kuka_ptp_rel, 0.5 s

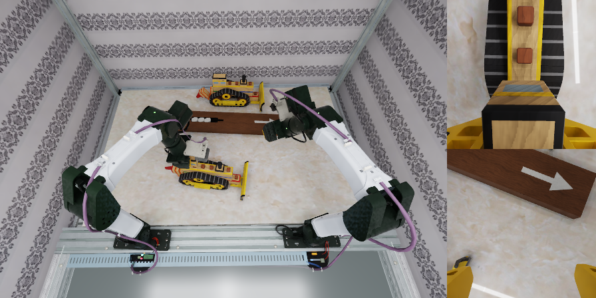R joints 17 83 78 -54 -1 -2, 341 -194 203, 48 17 -86, 34 -94 0, 77. L joints -25 90 80 -74 13 69, 244 133 159, -3 -24 -97, -99 14 0, 31. Camera -102 2 848, 49 1 -87, -1 -100 -1

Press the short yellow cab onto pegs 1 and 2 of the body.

R: GRIP(77.5)
L: PTP_REL {A1 0.28, A2 -0.24, A3 -2.57, A4 2.15, A5 0.83, A6 0.83}
L: GRIP(0.0)
